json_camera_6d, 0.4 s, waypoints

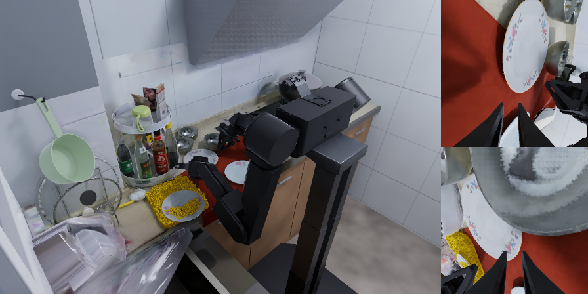R -2 8 1470, -56 79 26, 74 33 59, 18. L -77 94 1339, 14 5 99, 11 -99 4, 17. Camera 890, 0 -83 -56
{"right": {"position": [-0.002, 0.008, 1.470], "rotation": [-0.382, -0.518, 0.766, 0.736, 0.330, 0.590], "gripper": 0.018}, "left": {"position": [-0.077, 0.094, 1.339], "rotation": [-0.984, -0.106, 0.141, 0.112, -0.993, 0.036], "gripper": 0.017}}

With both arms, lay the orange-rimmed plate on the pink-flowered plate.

{"right": {"position": [-0.011, 0.029, 1.489], "rotation": [-0.375, -0.528, 0.762, 0.743, 0.320, 0.588], "gripper": 0.018}, "left": {"position": [-0.077, 0.095, 1.339], "rotation": [-0.984, -0.105, 0.141, 0.112, -0.993, 0.036], "gripper": 0.017}}
